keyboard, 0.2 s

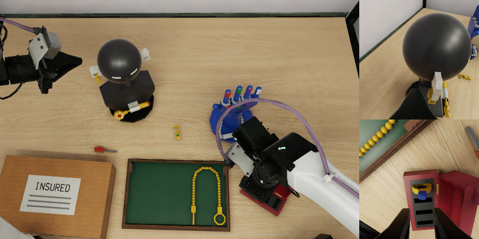R 191 790 180, 2 100 3, 62 -4 78, 24. L -232 638 422, 84 37 40, 43 0 -90, 0. Camera 871, 1 92 40, 100 -1 0

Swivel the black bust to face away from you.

R> x1 L> d11 f5 s1
